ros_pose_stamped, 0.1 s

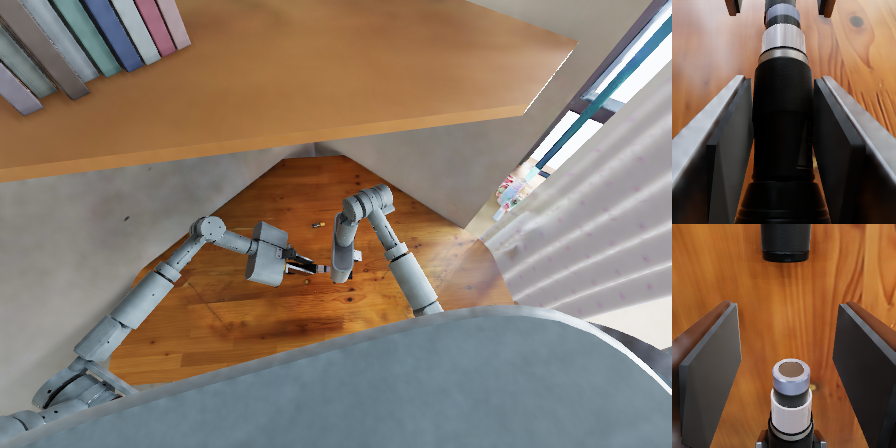R 376 -118 68, 2 8 -100, -96 29 1, 44. L 397 -38 65, -21 -72 -66, -96 28 0, 26. Base. Head -15 60. Camera 73 -16 856, 49 -15 -86, -25 -97 3
right_pose: {position: {x: 0.3760, y: -0.1180, z: 0.0680}, orientation: {x: -0.595, y: 0.803, z: 0.027, w: 0.029}}
right_gripper: {position: 0.0436}
left_pose: {position: {x: 0.3974, y: -0.0378, z: 0.0655}, orientation: {x: 0.548, y: -0.728, z: 0.247, w: 0.330}}
left_gripper: {position: 0.0257}
base: {forward: 0.0000, left: 0.0000, turn_left: 0.000}
head: {pan: -0.269, tilt: 1.045}

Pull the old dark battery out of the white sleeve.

right_pose: {position: {x: 0.3791, y: -0.1014, z: 0.0699}, orientation: {x: -0.598, y: 0.800, z: 0.024, w: 0.025}}
right_gripper: {position: 0.0423}
left_pose: {position: {x: 0.3977, y: -0.0375, z: 0.0673}, orientation: {x: 0.548, y: -0.727, z: 0.249, w: 0.332}}
left_gripper: {position: 0.0000}
base: {forward: 0.0000, left: 0.0000, turn_left: 0.001}
head: {pan: -0.268, tilt: 1.044}
